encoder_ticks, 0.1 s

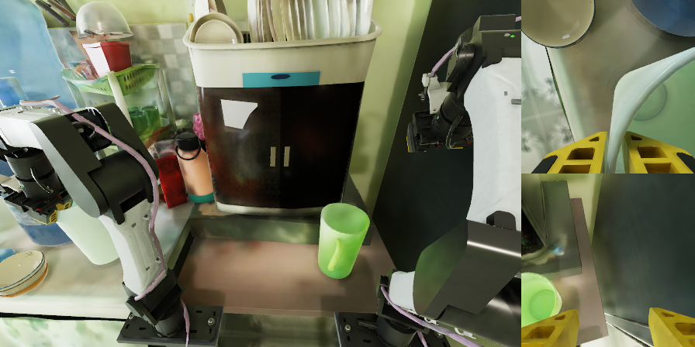R joints -21 54 85 -75 1 -15, 200 -312 351, 65 -27 -71, -19 -96 20, 47. L joints 66 83 79 -68 0 -13, 124 514 209, 11 28 -95, 98 -20 6, 9. Camera -259 1 559, 85 8 -52, 7 -100 -3
1804,2668,3010,1190,2057,1874,47,2801,2992,2950,1270,2043,1903,9

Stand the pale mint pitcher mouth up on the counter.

1804,2668,3010,1190,2057,1874,48,2805,2992,2953,1282,2031,1892,0
